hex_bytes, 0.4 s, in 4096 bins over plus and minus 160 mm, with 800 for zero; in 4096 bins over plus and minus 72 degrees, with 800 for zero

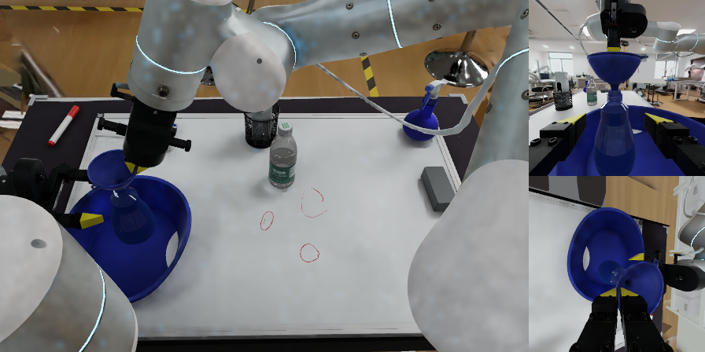R -219 597 515, -37 93 -1, -93 -37 -3, 5. L -302 677 514, 99 14 2, 2 0 -100, 86. Camera 813, 1 76 64, 100 -2 0

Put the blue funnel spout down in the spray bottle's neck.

7FD7D9853800800800FFF800800800800800800000
